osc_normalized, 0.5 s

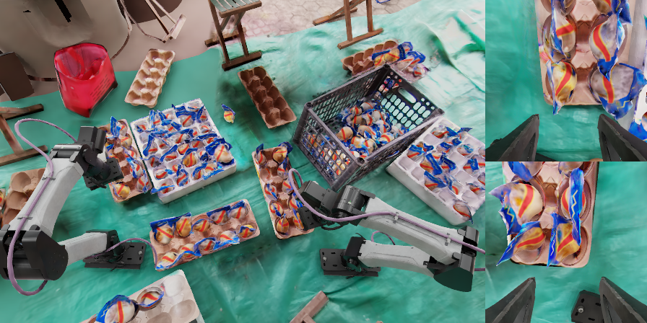R 113 -244 154, 20 8 -98, 33 -94 -1, 55. L 217 418 154, 17 9 -98, 47 -88 1, 50. Camera -132 -14 966, 47 -1 -88, 3 -100 2

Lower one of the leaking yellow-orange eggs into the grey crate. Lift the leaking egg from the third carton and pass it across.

[-0.047, 0.035, -0.063, 0.003, 0.001, 0.023, -0.20, -0.013, -0.006, -0.040, -0.012, 0.011, 0.042, -0.11]
